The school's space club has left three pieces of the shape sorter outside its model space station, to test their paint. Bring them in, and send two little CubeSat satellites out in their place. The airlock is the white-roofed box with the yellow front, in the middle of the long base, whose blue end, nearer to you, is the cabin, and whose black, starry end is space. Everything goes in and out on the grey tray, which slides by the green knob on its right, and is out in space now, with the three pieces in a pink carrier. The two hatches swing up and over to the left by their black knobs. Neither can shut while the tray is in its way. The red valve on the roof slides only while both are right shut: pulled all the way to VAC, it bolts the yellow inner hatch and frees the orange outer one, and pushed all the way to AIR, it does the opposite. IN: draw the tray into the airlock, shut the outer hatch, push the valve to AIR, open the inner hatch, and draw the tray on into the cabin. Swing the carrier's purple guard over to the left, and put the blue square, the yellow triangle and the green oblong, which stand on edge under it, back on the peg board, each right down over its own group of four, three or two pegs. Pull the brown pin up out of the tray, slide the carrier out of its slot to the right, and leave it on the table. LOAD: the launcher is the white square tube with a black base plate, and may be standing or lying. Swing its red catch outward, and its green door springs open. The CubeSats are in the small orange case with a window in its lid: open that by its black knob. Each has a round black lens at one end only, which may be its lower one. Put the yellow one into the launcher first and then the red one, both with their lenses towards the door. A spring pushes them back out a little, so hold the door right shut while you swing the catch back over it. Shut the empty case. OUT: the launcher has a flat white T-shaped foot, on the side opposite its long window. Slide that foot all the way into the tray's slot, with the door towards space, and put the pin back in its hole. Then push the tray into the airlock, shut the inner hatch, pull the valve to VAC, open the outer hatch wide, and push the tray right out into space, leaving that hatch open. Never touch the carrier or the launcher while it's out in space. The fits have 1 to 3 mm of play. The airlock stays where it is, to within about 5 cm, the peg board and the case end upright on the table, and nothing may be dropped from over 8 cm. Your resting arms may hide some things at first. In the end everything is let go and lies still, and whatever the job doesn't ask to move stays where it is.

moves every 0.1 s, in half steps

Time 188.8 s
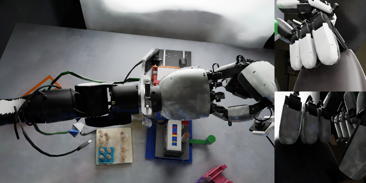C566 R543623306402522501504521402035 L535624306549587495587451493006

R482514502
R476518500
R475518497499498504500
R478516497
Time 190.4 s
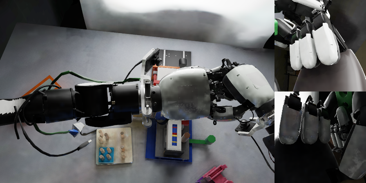C566 R537627307402520501503522402024 L535624306549587495587451493006

R498500499500500500480
hold
hold
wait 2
L501500498501500498521
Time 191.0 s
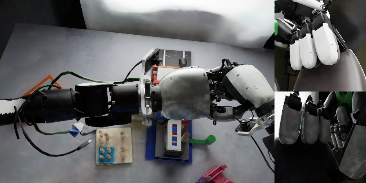C566 R537627307402520502503522402023 L535624306549587495587451493006

L501500498499500497521
L501500498498500499515
L500500500500500500510
L491488492500500500507
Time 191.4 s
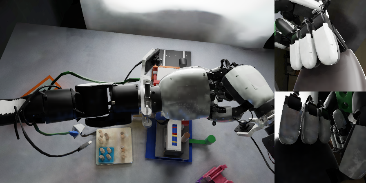C566 R537627307402520501504522402023 L536624305550587495586450493017

L481474482500500500505
L461462483502498501500
L444460490503494502500
R480522491511482484490 L414476508507484505500
